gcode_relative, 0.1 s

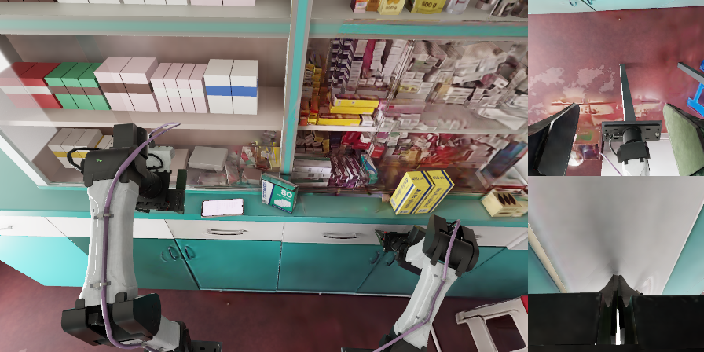R 463 -403 118, 82 2 -57, -57 1 -82, 0. L 276 314 510, 44 -2 -90, -2 -100 1, 87. Camera -100 46 1067, 67 3 -75, 4 -100 0

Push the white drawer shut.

T1 G91 G1 X-10.4 Y-0.1 Z8.2 A-0.1 B-0.2 C0.0 S0.2
